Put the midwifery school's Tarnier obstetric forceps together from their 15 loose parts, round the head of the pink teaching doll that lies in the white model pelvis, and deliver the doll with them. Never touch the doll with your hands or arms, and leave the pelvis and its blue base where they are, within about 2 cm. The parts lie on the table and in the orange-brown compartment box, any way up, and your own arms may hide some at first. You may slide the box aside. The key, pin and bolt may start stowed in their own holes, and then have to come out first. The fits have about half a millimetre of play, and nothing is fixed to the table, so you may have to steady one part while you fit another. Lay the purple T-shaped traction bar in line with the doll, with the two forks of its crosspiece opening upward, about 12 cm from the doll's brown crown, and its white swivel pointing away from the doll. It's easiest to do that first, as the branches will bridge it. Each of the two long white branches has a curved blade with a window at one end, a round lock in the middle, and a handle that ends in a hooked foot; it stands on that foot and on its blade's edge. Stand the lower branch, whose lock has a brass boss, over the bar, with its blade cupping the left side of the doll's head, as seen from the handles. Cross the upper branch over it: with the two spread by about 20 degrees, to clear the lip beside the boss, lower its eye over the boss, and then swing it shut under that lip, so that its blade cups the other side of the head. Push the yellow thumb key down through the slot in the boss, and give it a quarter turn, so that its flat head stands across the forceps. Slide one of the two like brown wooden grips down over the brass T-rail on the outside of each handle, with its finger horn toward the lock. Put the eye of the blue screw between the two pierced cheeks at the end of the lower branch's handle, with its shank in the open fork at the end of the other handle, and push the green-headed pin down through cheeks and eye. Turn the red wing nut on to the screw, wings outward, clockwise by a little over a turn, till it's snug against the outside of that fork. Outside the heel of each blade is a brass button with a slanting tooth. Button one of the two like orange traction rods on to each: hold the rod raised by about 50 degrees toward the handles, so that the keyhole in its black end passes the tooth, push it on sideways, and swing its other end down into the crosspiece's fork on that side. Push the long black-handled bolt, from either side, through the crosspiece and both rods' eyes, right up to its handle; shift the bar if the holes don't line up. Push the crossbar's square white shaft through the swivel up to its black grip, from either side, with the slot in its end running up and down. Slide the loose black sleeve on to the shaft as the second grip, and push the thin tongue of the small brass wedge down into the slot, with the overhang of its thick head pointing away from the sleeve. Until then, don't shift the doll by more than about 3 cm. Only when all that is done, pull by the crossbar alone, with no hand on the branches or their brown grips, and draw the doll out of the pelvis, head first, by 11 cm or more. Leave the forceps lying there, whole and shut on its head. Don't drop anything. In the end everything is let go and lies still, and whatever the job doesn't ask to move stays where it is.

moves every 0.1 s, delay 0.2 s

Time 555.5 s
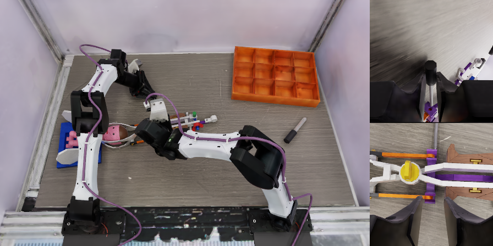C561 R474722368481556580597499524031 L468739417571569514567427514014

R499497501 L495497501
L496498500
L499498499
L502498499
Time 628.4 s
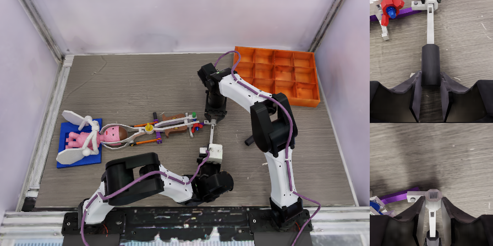C561 R525736385502598519599500487023 L522735350513525596599501486024

hold
L501498500
L502498500
L501498500
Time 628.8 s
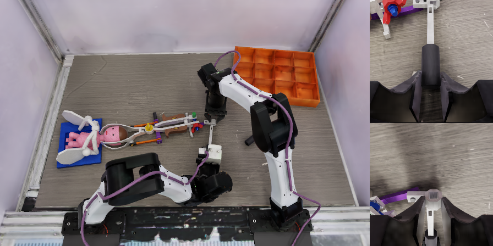C561 R525736385502598519599500487023 L522736349513526596599501486024

L501498500
L501498500
L501498500
L501498499
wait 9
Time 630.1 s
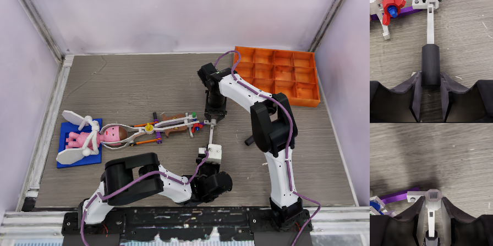C561 R525736385502598519599500487023 L522735349514525596599500486024

hold
L501501501
L501501502
L502501503
L502501504
L502501504
L501501504
L501501503
L502501503
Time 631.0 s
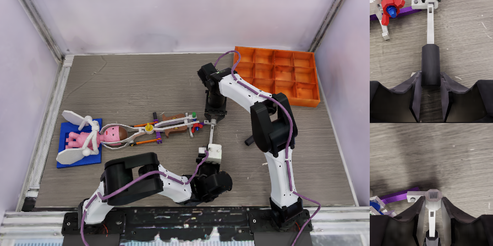C561 R525736385502598519599500487023 L522735350514526596599500486024

L502501503
L502501502
L502501502
L503500502
L503500502
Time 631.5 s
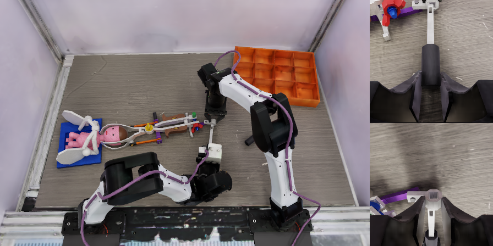C561 R525736385502598519599500487023 L522735350514526596599501485024

L502501501
L500502500
L500502499
L500502499
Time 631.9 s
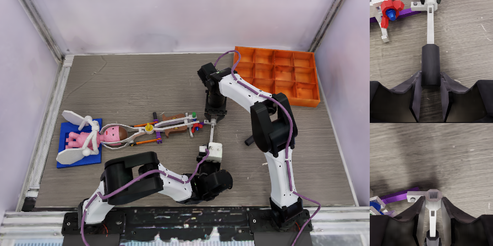C561 R525736386502598519599500487023 L523735351514526596599500486024

L499502499
L499502499
hold
hold
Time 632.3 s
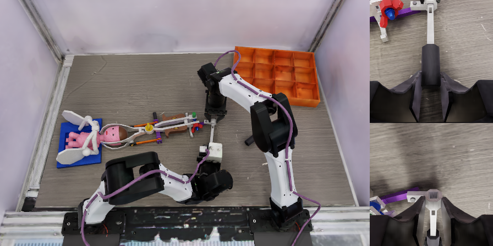C561 R525736386502598519599500487023 L523735351514526596599500486024

L499500502500499501507
L500500505
L500500506
L500500509
L500500510
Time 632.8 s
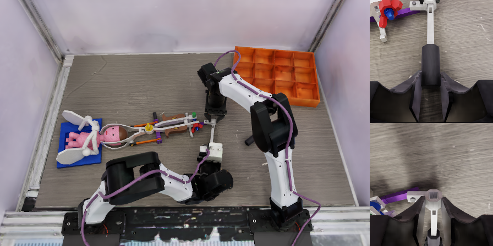C561 R525736386502598519599500487023 L523735351514526596599500486024

L500500509
L500500510
L500501510
L500501510
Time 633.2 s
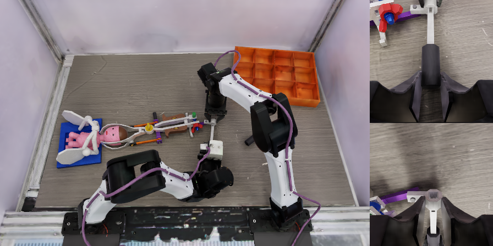C561 R525736386502598519599500487023 L523735353513525596599500487024

L500501511
L500500511
L500500510
L500500511
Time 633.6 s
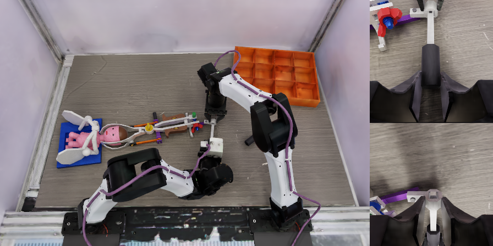C561 R525736386502598519599500487023 L524735356513525596599500487024

L501501511
L501501510
L501501510
L500501510
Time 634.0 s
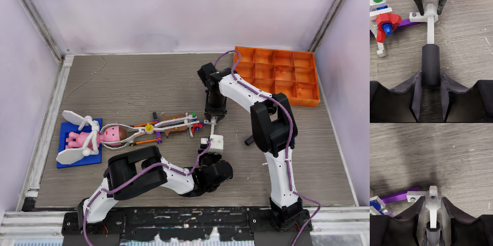C561 R525736386502598519599500487023 L524735358513525596599500487024

L500501510
L500500511
L501501511
L500501510
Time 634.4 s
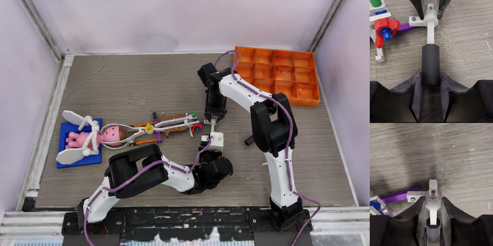C561 R525736386502598519599500487023 L524735360513525596599500487024

L500501510
L500501510
L500501510
L501501511
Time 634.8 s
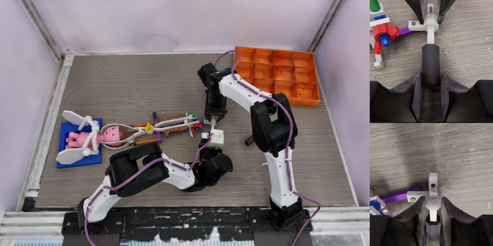C561 R525736386502598519599500487023 L525735363513526596599500487024

L501501511
L500501510
L500501510
L500501511
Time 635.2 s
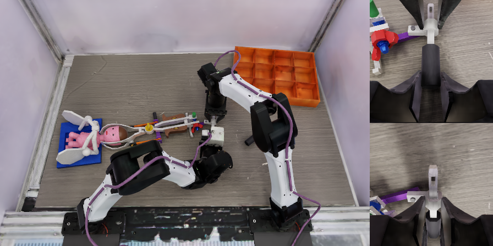C561 R525736386502598519599500487023 L525735366513525596599500487024

L501501510
L501501511
L501501511
L500501510
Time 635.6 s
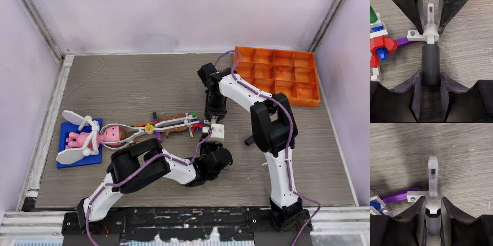C561 R525736386502598519599500487023 L525735368512525596599500487024

L501501510
L501501511
L501501510
L500501507
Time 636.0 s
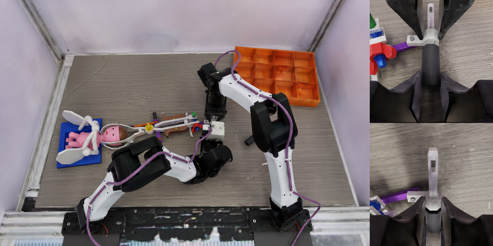C561 R525736386502598519599500487023 L526735370512525596599500487024

L500501504
L500501503
L500501503
L500501503
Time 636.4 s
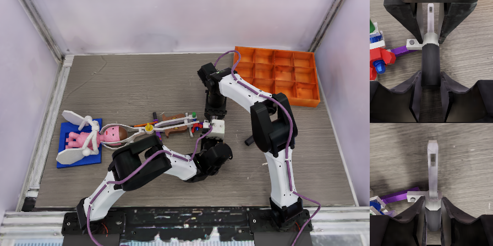C561 R525736386502598519599500487023 L526735372512526596599501487024

L500501503
L500501503
L500501502
hold
hold
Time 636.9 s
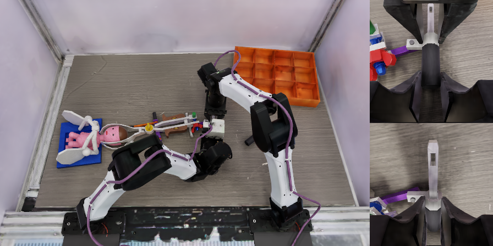C561 R525736386502598520599501487023 L525735372513526596599501487024

hold
hold
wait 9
R500500499499500500514
hold
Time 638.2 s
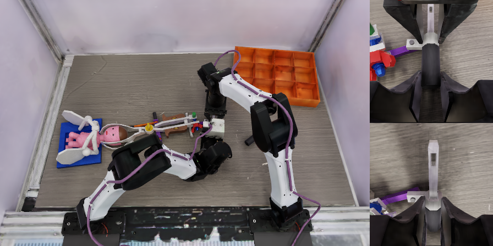C561 R525736386502598520599501487023 L526735372513526596599501486024

hold
R497500507503501501491 L500498499
R496500509504501501490 L500498498
R497500509504501501492 L500498498
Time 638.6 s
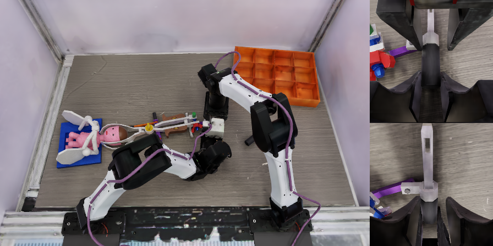C561 R526736383503599515599499487034 L526736373513527595599501486024

R500500508504501499500 L500498498
R500500508503501499500 L499498498
R500500507 L499498498
R500500505 L500498498
